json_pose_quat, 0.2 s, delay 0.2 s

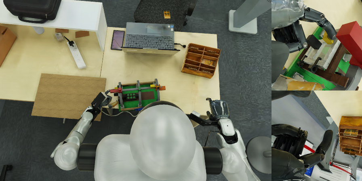R 289 -341 189, 42 5 -91, 90 11 42, 59, tips 24 98 131, 18 162 138, 2 107 74, -19 110 78, -39 109 74. L 351 174 116, 6 -98 -17, -94 -12 33, 71, tips 55 -94 124, 66 -174 126, 28 -105 67, 7 -114 72, -12 -119 68. Camera -21 46 1323, 33 1 -94, 3 -100 0
{"right": {"position": [0.289, -0.341, 0.189], "rotation": [0.143, 0.648, 0.730, 0.162], "gripper": 0.059, "thumb": [0.024, 0.098, 0.131], "index": [0.018, 0.162, 0.138], "middle": [0.002, 0.107, 0.074], "ring": [-0.019, 0.110, 0.078], "little": [-0.039, 0.109, 0.074]}, "left": {"position": [0.351, 0.174, 0.116], "rotation": [0.514, 0.639, -0.421, 0.388], "gripper": 0.071, "thumb": [0.055, -0.094, 0.124], "index": [0.066, -0.174, 0.126], "middle": [0.028, -0.105, 0.067], "ring": [0.007, -0.114, 0.072], "little": [-0.012, -0.119, 0.068]}}

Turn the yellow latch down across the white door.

{"right": {"rotation": [0.143, 0.648, 0.730, 0.163], "gripper": 0.060, "thumb": [0.024, 0.099, 0.131]}, "left": {"position": [0.344, 0.173, 0.109], "rotation": [0.514, 0.639, -0.423, 0.386], "gripper": 0.077, "thumb": [0.055, -0.095, 0.123], "index": [0.066, -0.173, 0.126]}}
